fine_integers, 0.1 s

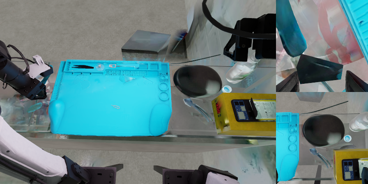R 275 -225 303, 46 1 -89, -1 -100 -2, 98. L 294 402 14, 0 1 -100, -50 -87 0, 57. Camera 64 5 550, 41 1 -91, 3 -100 0
27516,-22512,30263,-30346,284,-7424,9820,29429,40156,1409,-30287,8116,88,5707

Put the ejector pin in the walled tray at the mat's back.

27509,-22500,30261,-30344,286,-7420,9820,29863,40348,3622,-30088,8827,89,5614
